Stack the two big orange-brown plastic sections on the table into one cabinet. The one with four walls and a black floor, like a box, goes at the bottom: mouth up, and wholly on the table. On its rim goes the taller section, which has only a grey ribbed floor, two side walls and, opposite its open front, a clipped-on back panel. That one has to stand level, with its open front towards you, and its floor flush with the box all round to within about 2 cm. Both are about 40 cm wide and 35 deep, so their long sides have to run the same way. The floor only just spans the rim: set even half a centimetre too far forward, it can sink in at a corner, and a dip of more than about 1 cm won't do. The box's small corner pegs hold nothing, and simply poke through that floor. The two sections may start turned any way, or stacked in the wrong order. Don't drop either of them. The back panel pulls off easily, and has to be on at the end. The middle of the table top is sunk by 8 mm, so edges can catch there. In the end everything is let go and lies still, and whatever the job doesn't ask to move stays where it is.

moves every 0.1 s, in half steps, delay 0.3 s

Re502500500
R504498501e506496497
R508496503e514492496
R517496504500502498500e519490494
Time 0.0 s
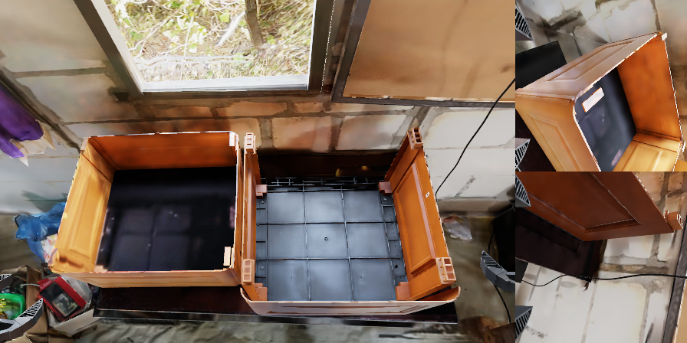C563 R612691310475557578595497533094e584682197 L365694289541558570586501449095e394660179

R523496505501502496500e525486489
R525494505e531480488
R527492507500502498500e537476487
R532488510501504496500e543472488
R534486510501504496500e545468488
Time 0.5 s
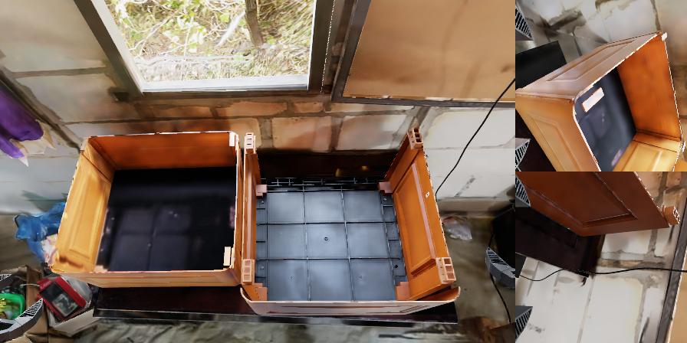C563 R615689311476557579595496532094e588680196 L365694289541558570586501449095e394660179

R534482512499504496500e549462490
R534478516499504496500e554456493
R535476518500506498500e554452493
R533476518500506498500e554448495
R531472520500506498500e554444497
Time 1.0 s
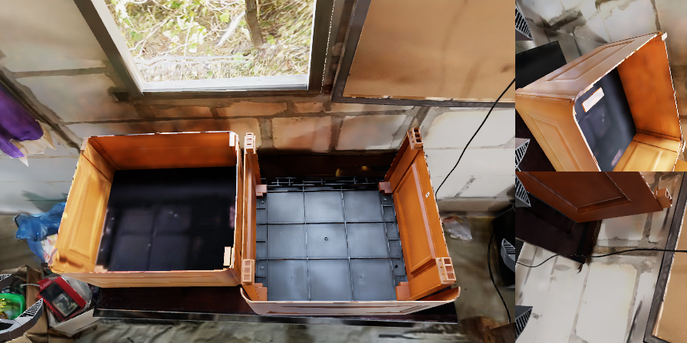C563 R622685315480556580595492529094e599672194 L365694289541558570586501449095e394660179

R527470525500506498500e555438503
R526468527500508498500e554434509
R520466530498508498500e550432514
R514466532496508501500e549430522
R511466535494508501500e546426526
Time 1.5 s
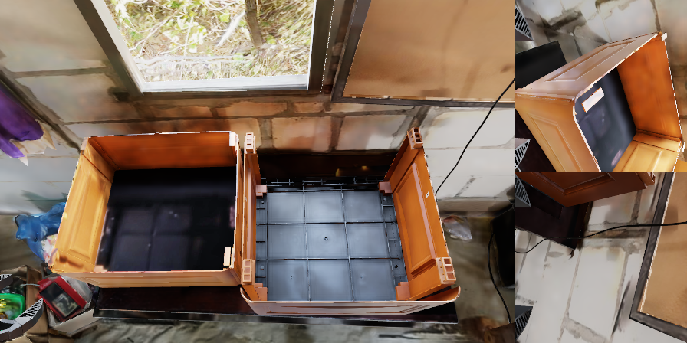C563 R629677321485555582597491524094e613658194 L365694289541558570586501449095e394660179

R505468536494508501500e540426531
R497468537494508501500e535426536
R489470538492510501500e531426540
R483472538490510501500e526426547
R475476538488508502500e521428552
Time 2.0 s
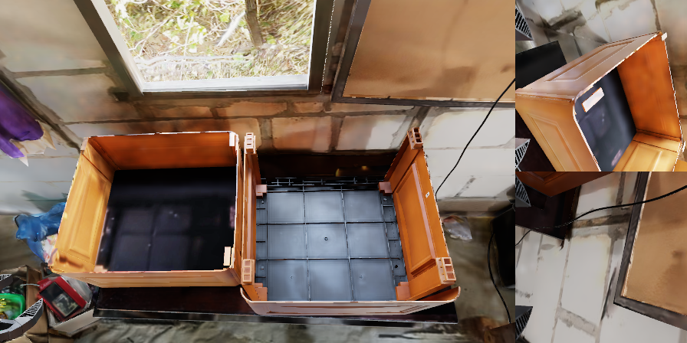C563 R630667331490558581598494516094e625638202 L365694289541558570586501449095e394660179

R468482536488508502500e515432555
R460484535488508502500e509436557
R454488532486508502500e504440560
R449492529484506502500e498446563
R445496527484506502500e494450565
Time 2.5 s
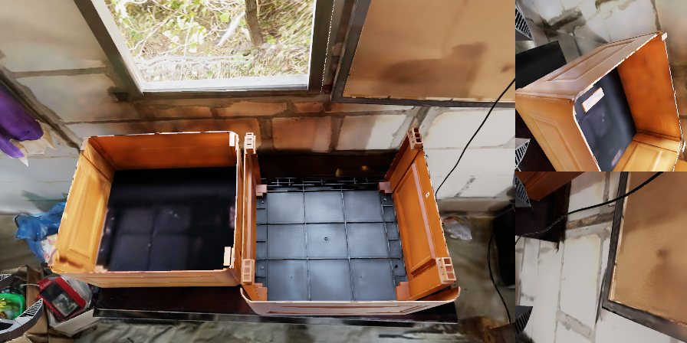C563 R623662340495565576600497509094e630622213 L365694289541558570586501449095e394660179

R440500522482506500500e490456564
R438504516482504500500e486458564
R437506512482504500500e484464561
R437508508482504500500e481468559
R434508506482502500500e479474557
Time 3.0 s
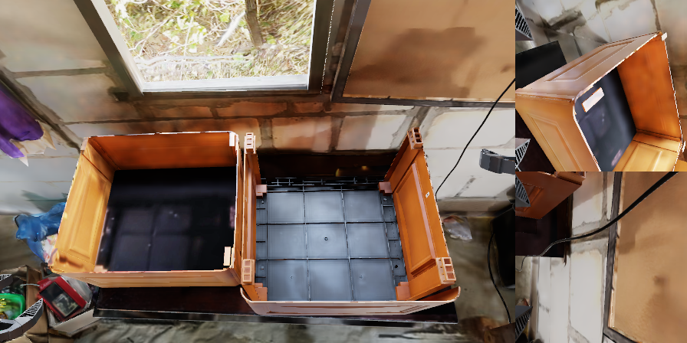C563 R609660346498575566600500503094e629609229 L365694289541558570586501449095e394660179

R438508504484502500500e477478553
R441510499484502500500e478482549
R445510497484502500500e477484543
R449508496486500500500e479488539
R457506495488500500500e480492533
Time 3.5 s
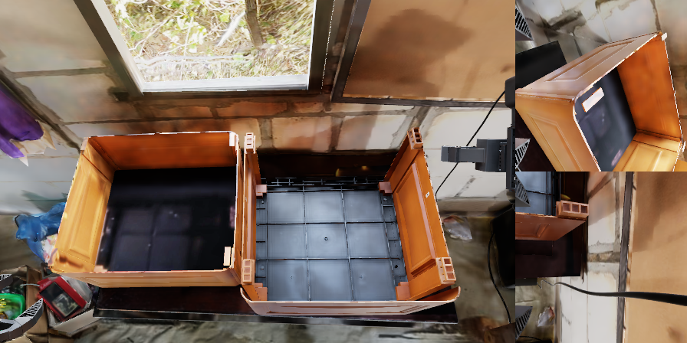C563 R591662347500586551600500500094e623601244 L365694289541558570586501449095e394660179

R463506495490500499500e483494528
R471506494492500499500e487496522
R477504497494500499500e490496515
R488502500e493498511
R494500501e499500504
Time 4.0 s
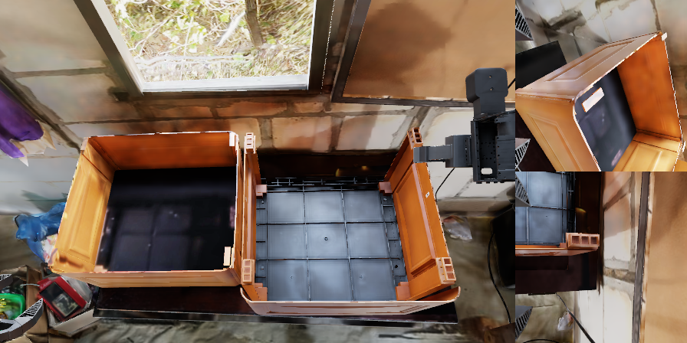C563 R581664346500590543600500500094e619598252 L365694289541558570586501449095e394660179

hold
hold
hold
hold
R500510500500500500460 L499492508500498500494
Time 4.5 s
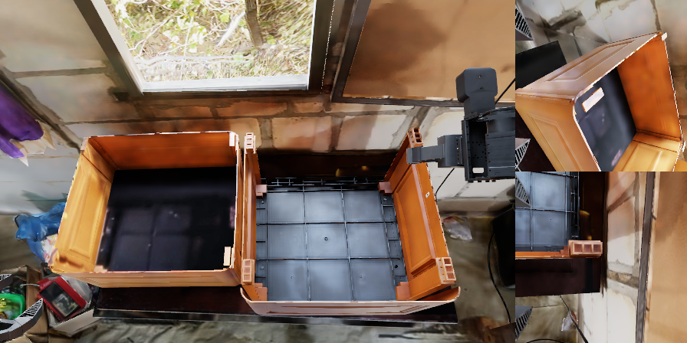C563 R579664345501591541600499500094e618598254 L365694289541558570586501449095e394660179

R500520502500500500460 L496484519500494500494
R500526502500500500460 L495476525502494500494
R500528502498500500460 L497476525502494500500
R502528500498500500469 L495478523502494500500
R504520499500500500479 L498482518
R502518500500500500489 L496482519500496500491
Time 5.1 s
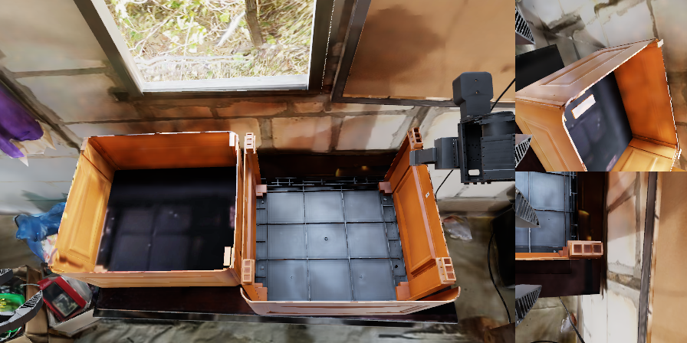C563 R578668346500591541600499500056e618599254 L364692292538558572588500453089e393660180

R502520500 L497480521500494500491
R502524500 L497476525502494502493
R500524500 L497476525502494500500
R500522500 L497476525502494500500
R500522500 L495476525502494500500
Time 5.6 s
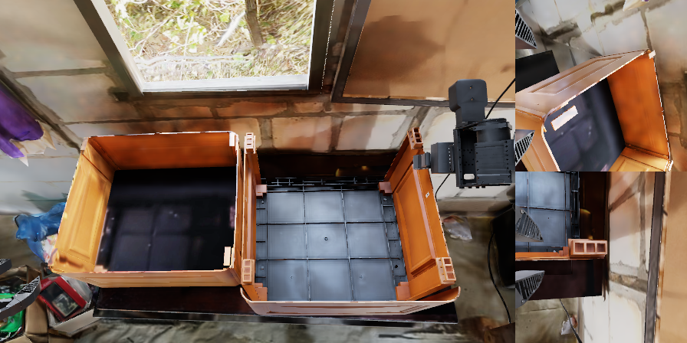C563 R578672346500591541600500500031e618601255 L363688297535558574590500457081e391660183

R502522500 L497478525502494500500
R502518500 L498482518
R500516500 L500486518500494500491
R500516500 L499486524500492500491
R502518500 L504482530502494500493
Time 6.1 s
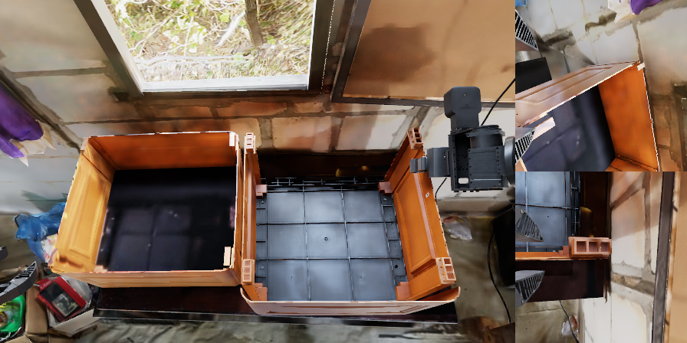C563 R578677347500591541600500500031e618603255 L362682303531557576593500462079e389660187

R502520500 L506484530502494500500
R502520500 L506486528502494500500
R500520500 L506486530500494500500
R500518500 L506486530500492500500
R500514498 L507488521
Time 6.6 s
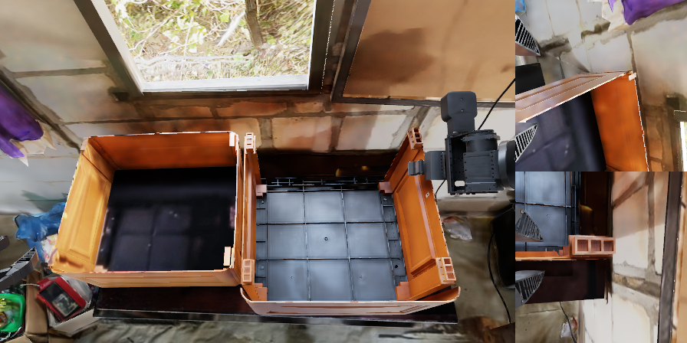C563 R579681347500591541600500500031e618604256 L362679309526556579595500469071e388661191

R502508498500498500469 L508494519500496500493
R500504500500498500469 L509498525498492500493
R502502498500500498477 L516498530498492500494
R500502498498500500495 L516498530500492500500
R500502498498500500495 L514498528500492500500
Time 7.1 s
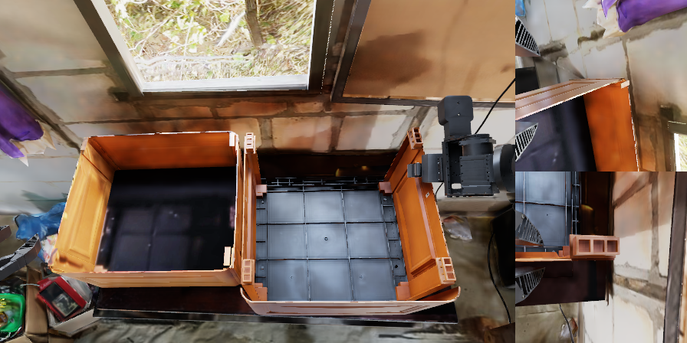C563 R578683347500591541600500500014e618604256 L363678314521557579597500475068e386662195

R498502498498500500495 L516498528498492500500
L516496530498492500500
L513494523
L513498521500496500494
L513504523498494500494
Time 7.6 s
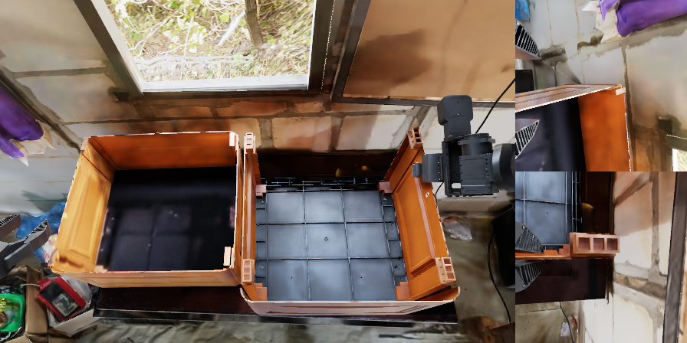C563 R579683347501591541600499500005e618604256 L366678322513559580599500484064e386665202

L519504526500494500495
L517504524500494500500
L517504522498494498500
L515502520
L512502519500496500500e498500514
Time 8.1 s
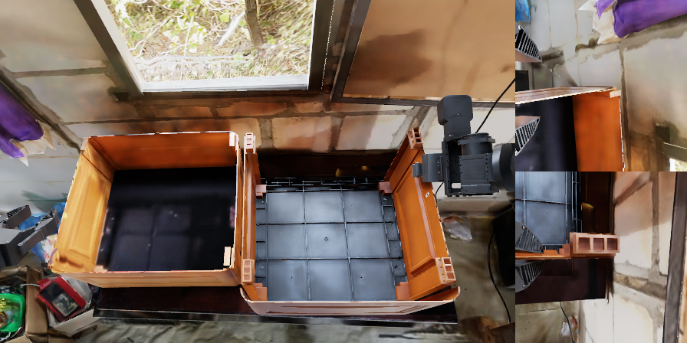C563 R579683347501591541600499500005e618604256 L368679327508560580599500490058e387667209

L510504515
L508504513498496500500
L505502511
L508502513500498500500
L507504509500496500500
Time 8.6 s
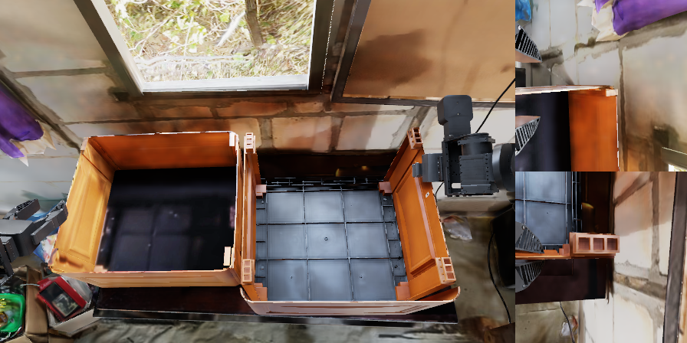C563 R579683347501591541600499500005e618604256 L371680331505560580600500493058e387669213

L507504509
L507500509500498500500e495494505
L505502509e492492503
L503504508498496500500
L505504509
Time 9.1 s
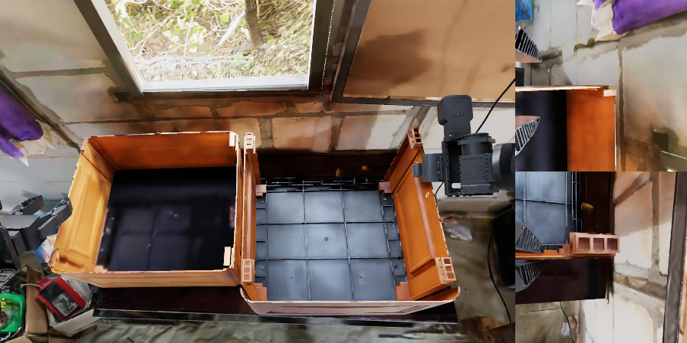C563 R579683347501591541600499500005e618604256 L372680334503561579600500496058e388670216

L509502511e497496506
L507502509500498500500e494494503
L503504508
L505504507498498500500
L503502508
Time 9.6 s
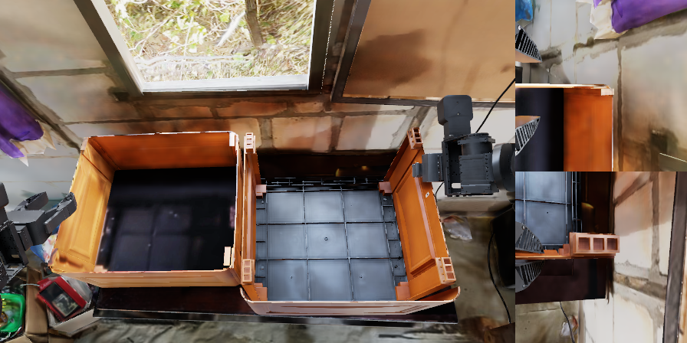C563 R579683347501591541600499500005e618604256 L373681336501561579600500499058e388669218

L505500505
Le495494495
Le495494493
L496502499
hold
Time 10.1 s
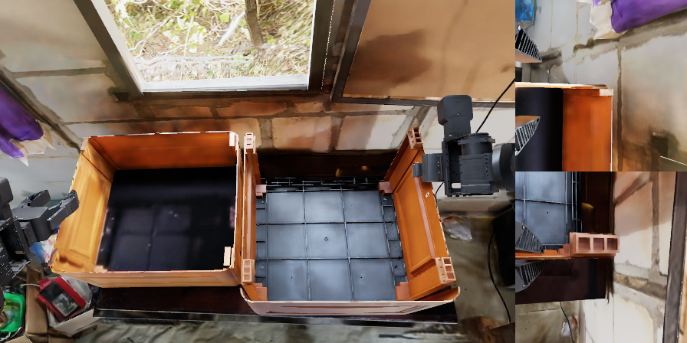C563 R579683347501591541600499500005e618604256 L374681337500562579600500500058e387669220

hold
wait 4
R506500497 L500512502500498500472
R511498495 L501524504500498500472
R519498494500498500495 L502534502500500498478
R520496495 L502532502500500498492
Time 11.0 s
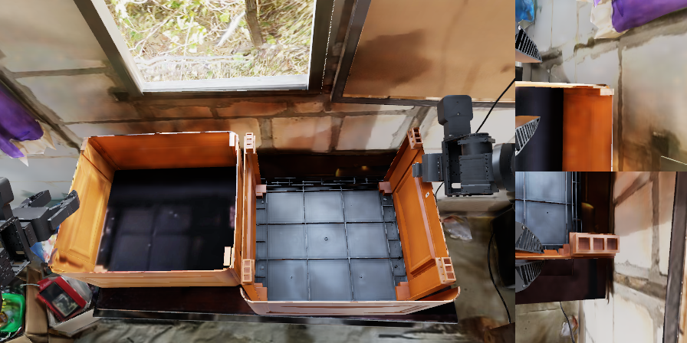C563 R579683347501591541600499500005e618604256 L374681337500562579600501500055e387668219

R526496497 L502532502e494492483
R530496496502498498495 L504532503e492490483
R532496498 L500536500
R534496498502498498495 L502536500
R524496499 L502526500
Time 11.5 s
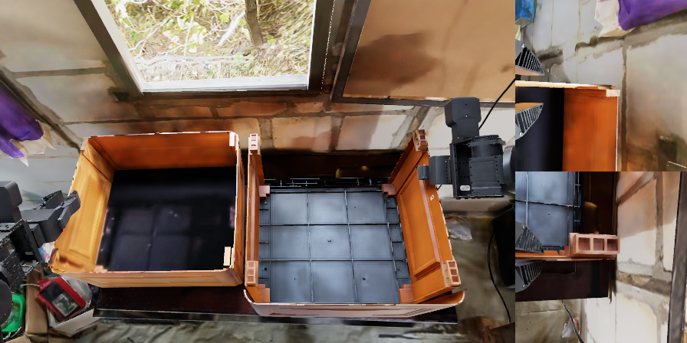C563 R582683345499592540600500502006e619604254 L374687339499561579600500501031e387669216

R528496498 L504522501
R532498498502496498495 L504520501
R540498497 L504524501
R542498497499496496494 L502524502
R532498498 L502520502
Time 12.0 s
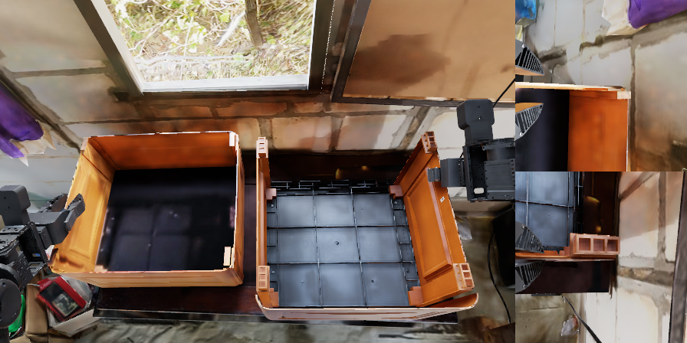C563 R586683344497592540600501504006e621605251 L374693339499561579600500501031e387669214

R532496498502498498494 L504512499498500500470
R536498497502496498494 L504506498498500500470
R542498497501494496494 L504502499500500500479
R540498497501494496494 L510500501
R538498501500492498494 L508500501
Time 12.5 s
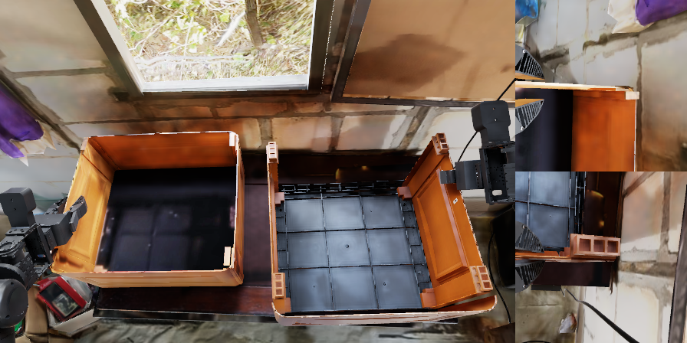C563 R593683343496592540600501508007e622605249 L373697339498562579600501502013e388669213

R539498505500486498494 L508500501
R535498506501490496494 L508500501
R527498509501486496493 L508498501
R522498513502478498493 L508496501
R514496518502478498493 L514496500
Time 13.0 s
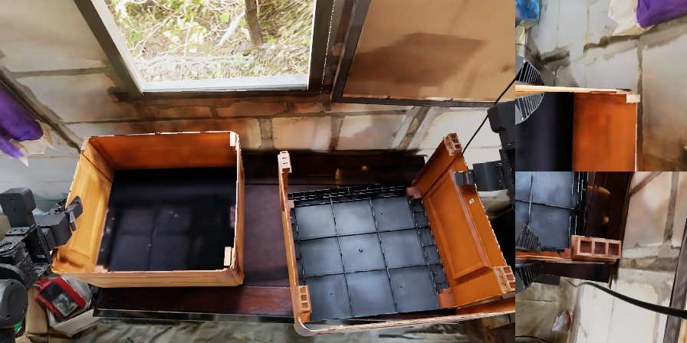C563 R600683343492591540598501518007e623605247 L373697339498562579600501502005e388669213

R501498520500482498492 L520496497
R495498521500484498492 L522494499500504498496
R494498519500486498492 L522494499
R496498515502490498492 L520496499
R496498513502492498492 L522496499
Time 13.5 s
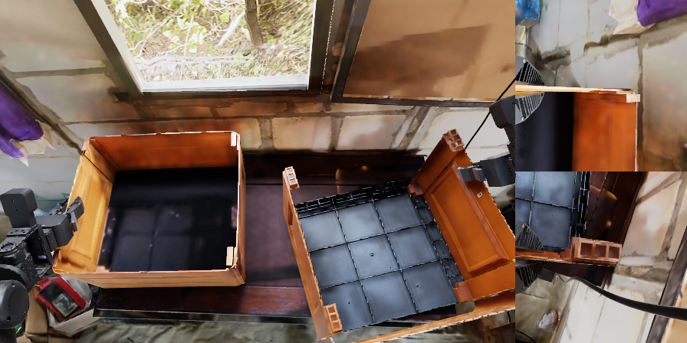C563 R602683347486591538594500535008e622604249 L374697339498562579600501502005e388670213

R496498513502492498492 L522496499
R496498513502492500492 L522496499
R497498510502494500492 L520496499502504500496
R499498510502494498492 L520496499
R497498510 L520496499
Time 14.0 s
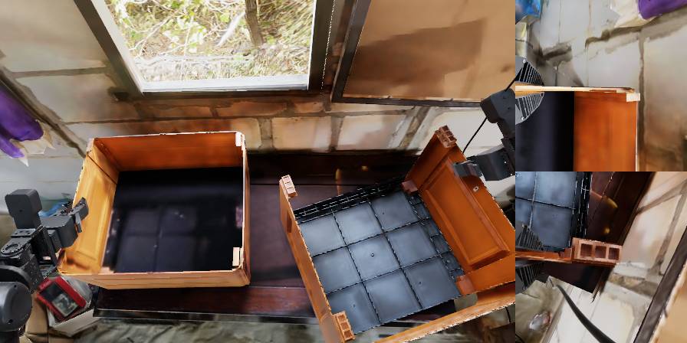C563 R599683350482591536590500544009e620603253 L378697338499562578600500501005e389671213

R499498510500496500492 L520496499
R499498508 L520496499
R499498506502496498492 L522496499
R499498506 L522496499
R497498508502496498492 L522496501500504498496
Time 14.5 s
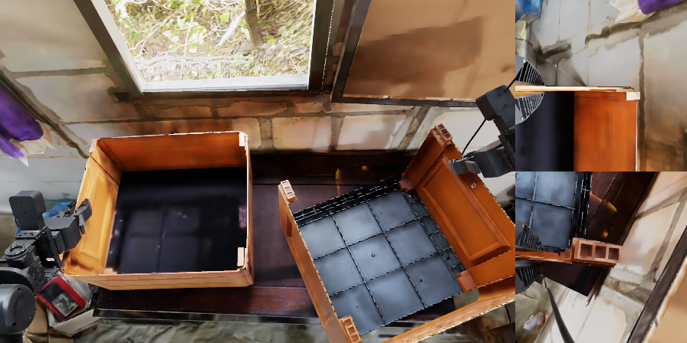C563 R598683351481592535588500547009e619603254 L380697337499562579600501501005e390671212

R497498508502496500492 L520496499
R497498506500496500492 L520496499
R501498506 L518496500
R501498504 L516496502
R502498504 L512496502e495494495
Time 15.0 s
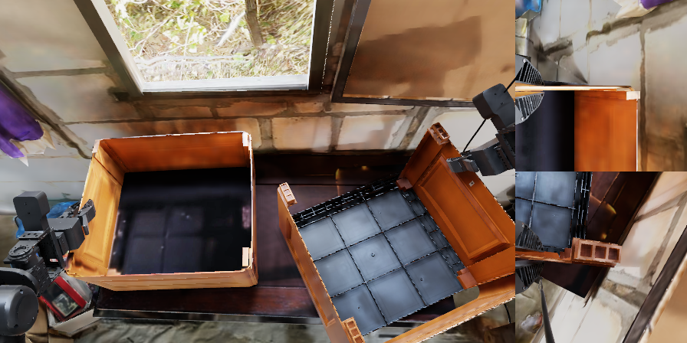C563 R597683352480591535587500550009e618602255 L382697337500562578600500500006e391672212

R502498504 L512496502e495494495
R502498502 L508498503
R502498502 L506498501
R502498502 L506496501
R502498502 L506496501
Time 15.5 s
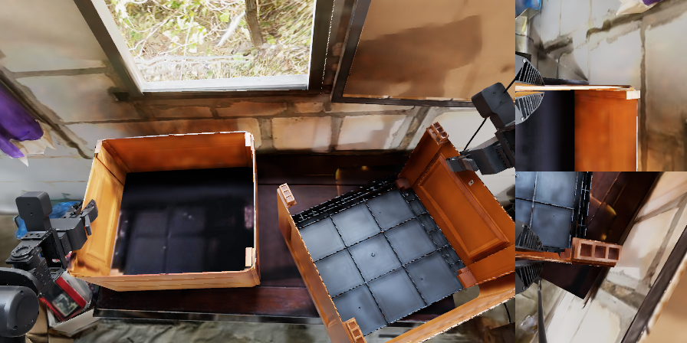C563 R597683352480592535587500550009e618602256 L383697337500562578600500500006e390672212

R502498502 L506496501
R502498502 L506496501
L506496501
L506498501
L506498501
L504498501
L504498501
L504498501
L504498501
R493500511502492500492 L504500501502502500529
R484500518502484500492 L504502501502502500529
R486502514500488500492 L500504500500500502524
R483502512498488500491 L490508497498498502510
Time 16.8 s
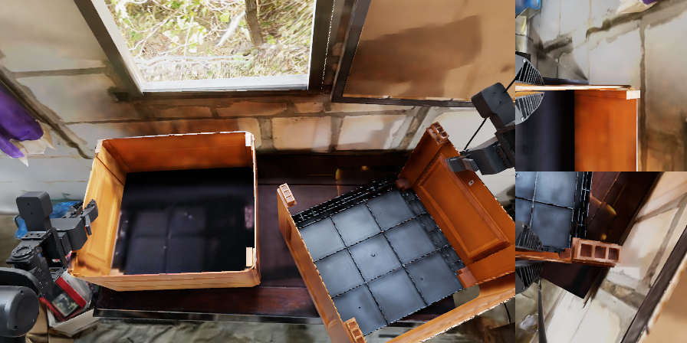C563 R597683353479591535585500552009e618602256 L384696337502562579600500498009e390671212

R480502517500484500491 L490506497
R474502519500480500491 L488506498
R482502514500486500491 L488506498
R483502512500488500491 L488506498
R477502513500484502491 L488508498
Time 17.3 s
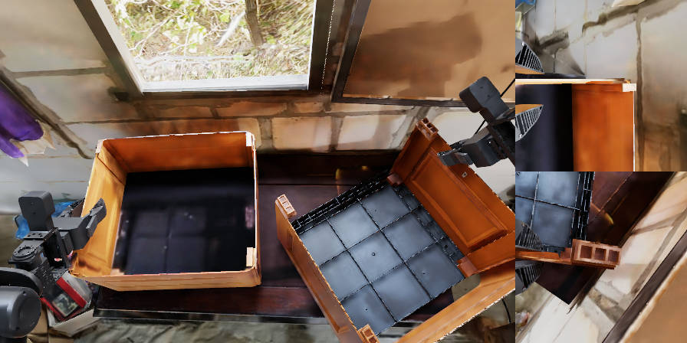C563 R592683357475591532578499563010e615602260 L386696337503561579600500497034e390671211

R472502514498482502491 L488508498
R473502513498482500491 L492504497
R481502508500488500491 L494504497
R483502506500490500491 L494492497
R479502507500488500491 L492480497
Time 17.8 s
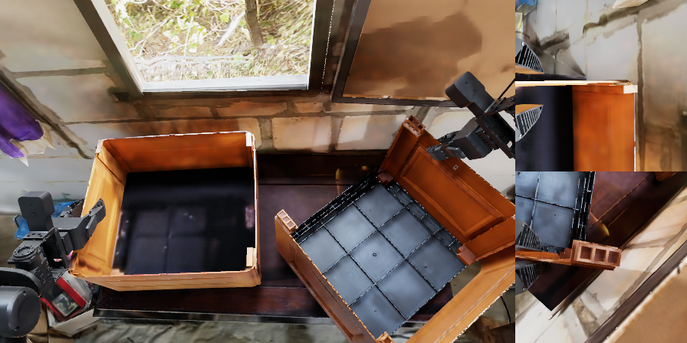C563 R587683360471591528568499573010e612601264 L385696337502561579600500497034e390671211

R473502509498486500491 L492470501
R475502507498486502491 L490468501
R477502507500486500491 L492468501
R486502504500490500491 L492480501e486486504
R482502504498490500491 L492480501500498500506e482484502
